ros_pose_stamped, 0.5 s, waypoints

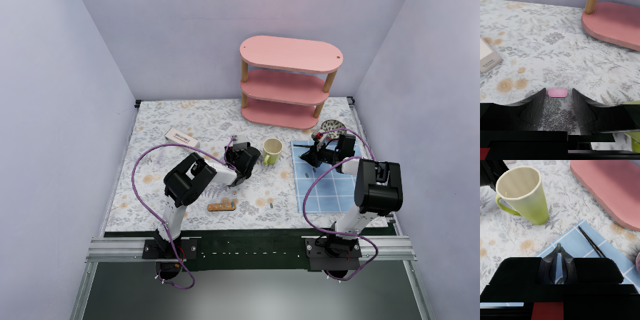R 374 -237 54, 54 74 -40, 78 -62 -8, 7. L 415 56 25, 92 19 -35, 20 -98 -1, 58. Camera -177 29 949, 51 1 -86, 0 -100 -1
right_pose: {position: {x: 0.3741, y: -0.2368, z: 0.0539}, orientation: {x: -0.763, y: -0.346, z: -0.477, w: 0.267}}
right_gripper: {position: 0.0065}
left_pose: {position: {x: 0.4150, y: 0.0564, z: 0.0253}, orientation: {x: -0.816, y: -0.081, z: -0.569, w: 0.062}}
left_gripper: {position: 0.0581}

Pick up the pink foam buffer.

right_pose: {position: {x: 0.3741, y: -0.2368, z: 0.0538}, orientation: {x: -0.763, y: -0.345, z: -0.477, w: 0.267}}
right_gripper: {position: 0.0024}
left_pose: {position: {x: 0.4120, y: 0.0590, z: 0.0201}, orientation: {x: -0.820, y: -0.080, z: -0.563, w: 0.064}}
left_gripper: {position: 0.0589}
